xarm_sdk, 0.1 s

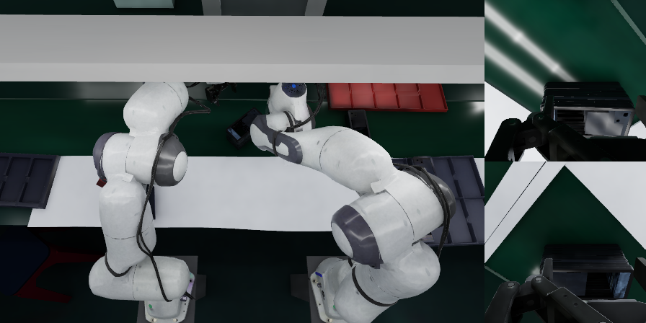R 523 -57 167, 12 12 -99, -69 72 0, 85. L 667 106 164, -13 -12 -98, 69 -72 -1, 86. Camera 2 39 1184, 36 0 -93, 1 -100 0
right.set_servo_cartesian([523.0, -57.2, 167.4, -179.9, 9.8, -136.3])
right.set_gripper_position(815)
left.set_servo_cartesian([666.9, 105.5, 164.5, -179.6, 10.3, 43.7])
left.set_gripper_position(826)

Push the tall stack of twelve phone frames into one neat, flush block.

right.set_servo_cartesian([524.0, -56.6, 164.4, -179.9, 9.8, -136.3])
left.set_servo_cartesian([666.1, 105.4, 162.6, -179.5, 10.2, 43.8])
left.set_gripper_position(819)
